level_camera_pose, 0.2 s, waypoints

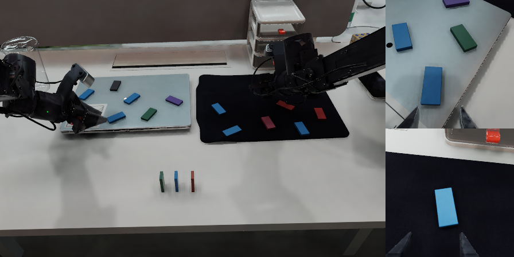R 200 480 686, -15 62 77, 99 2 17, 40. L -236 461 553, 66 60 44, 60 -8 -80, 36. Camera 520, -2 68 74, 100 3 0
R550620421485562577599502517040 L441615388566560544560492420036

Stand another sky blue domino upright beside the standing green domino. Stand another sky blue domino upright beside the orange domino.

R550619423485560579598500519041 L441615390567558545558497419037
